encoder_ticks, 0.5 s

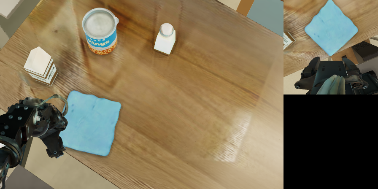R joints 22 -22 60 -4 50 51, 146 57 65, 4 0 -100, -44 -90 -2, 51. Camera 119 -157 765, 24 16 -96, 55 -83 0
2303,1792,2729,2003,2612,2630,51

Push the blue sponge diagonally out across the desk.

2338,1837,2765,2007,2555,2670,51
